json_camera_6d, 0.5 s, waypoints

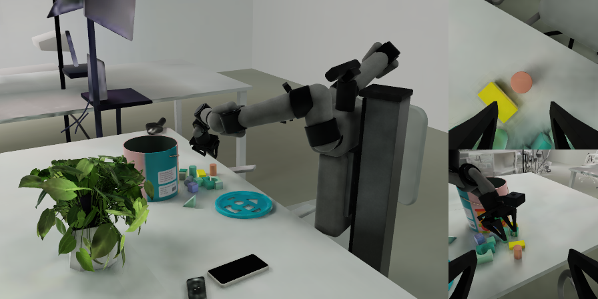R 173 -144 2119, -99 15 1, -4 -34 94, 88. L -57 21 2123, 26 66 70, 85 18 -49, 48. Camera 845, 0 -94 -34
{"right": {"position": [0.173, -0.144, 2.119], "rotation": [-0.148, -0.929, -0.338, -0.038, -0.336, 0.941], "gripper": 0.088}, "left": {"position": [-0.057, 0.021, 2.123], "rotation": [0.450, -0.728, 0.518, 0.853, 0.179, -0.489], "gripper": 0.048}}

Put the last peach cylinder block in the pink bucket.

{"right": {"position": [0.173, -0.144, 2.119], "rotation": [-0.150, -0.929, -0.337, -0.039, -0.335, 0.941], "gripper": 0.089}, "left": {"position": [-0.045, 0.078, 2.171], "rotation": [0.449, -0.726, 0.521, 0.856, 0.182, -0.484], "gripper": 0.048}}
